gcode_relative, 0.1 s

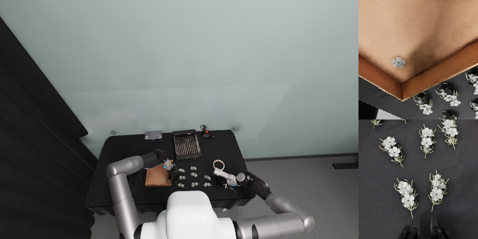R 349 -243 54, 26 56 -78, 91 -42 0, 15. L 363 44 88, -30 -35 -89, 77 -64 -1, 30. Camera -63 29 1277, 65 -1 -76, -3 -100 -1

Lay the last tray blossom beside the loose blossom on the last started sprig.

T1 G91 G1 X3.4 Y-1.1 Z-0.4 A-0.3 B0.3 C-2.6 S15.4
T2 G91 G1 X1.2 Y8.7 Z0.4 A-0.5 B0.1 C-1.3 S29.7
